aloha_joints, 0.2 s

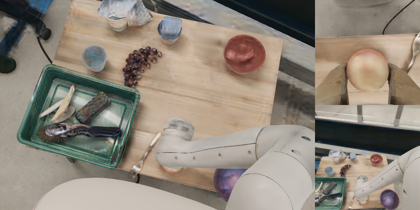R joints 3 34 55 123 -40 45 -89, 363 5 29, 0 0 -100, 7 100 0, 73. Camera 146 10 1307, 30 6 -95, 20 -98 0
[0.061, 0.595, 0.953, 2.152, -0.693, 0.788, -1.562, 0.56]

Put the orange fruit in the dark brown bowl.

[0.053, 0.569, 0.958, 2.150, -0.658, 0.797, -1.585, 0.25]
